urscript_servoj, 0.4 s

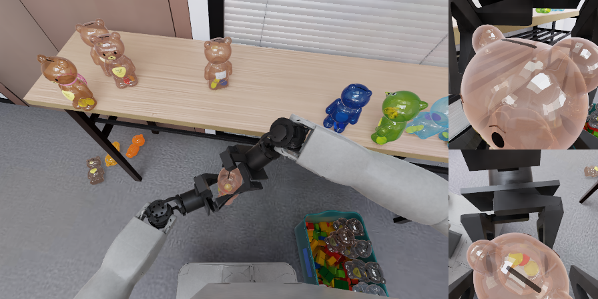R joints -36 -42 63 112 -6 -31 63, 388 35 730, -22 60 -77, 94 34 0, 86. L joints -20 30 -18 -111 17 -5 39, 381 41 690, 42 -90 -9, -91 -42 1, 57. Torso joints -453. Base. Camera 159 58 1321, 48 0 -88, 0 -100 0
servoj([-0.6342, -0.7255, 1.1063, 1.9534, -0.1122, -0.5388, 1.0989]) # right
rq_move(12) # right
servoj([-0.3566, 0.5197, -0.3150, -1.9299, 0.2919, -0.0857, 0.6829]) # left
rq_move(93) # left
set_torso([-0.453])
set_base([0.000, 0.000, 0.0000])

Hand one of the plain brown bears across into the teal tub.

servoj([-0.6339, -0.7251, 1.1067, 1.9535, -0.1107, -0.5391, 1.0966]) # right
rq_move(97) # right
servoj([-0.3566, 0.5197, -0.3150, -1.9299, 0.2912, -0.0861, 0.6735]) # left
rq_move(124) # left
set_base([0.000, 0.000, -0.0006])
